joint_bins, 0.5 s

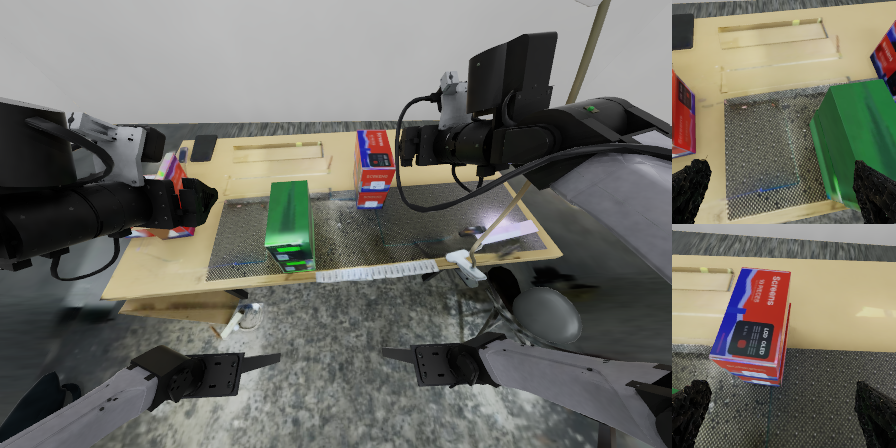R joints 17 81 84 -40 9 7, 402 -213 305, 79 8 -60, 10 -100 0, 94. L joints -22 59 74 -56 -11 -11, 278 235 309, 76 -9 -64, -12 -99 1, 94. Camera 47 -14 566, 53 -3 -85, -4 -100 1

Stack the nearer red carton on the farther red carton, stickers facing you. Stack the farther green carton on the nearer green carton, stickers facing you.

128 128 128 128 128 127 255 128 128 128 128 128 128 255
